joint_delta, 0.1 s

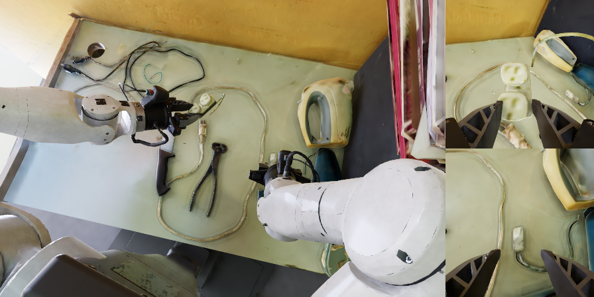R joints 39 -84 -80 -129 158 -29 -15, 369 -135 75, 50 13 -85, 28 -96 1, 53. L joints -15 -23 58 -117 -99 -13 2, 415 131 105, 60 -62 -51, -53 -78 34, 32. Camera 174 -69 842, 24 11 -97, 42 -91 0

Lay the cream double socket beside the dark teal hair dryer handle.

R500500500500500500500501 L496471501523513498468468
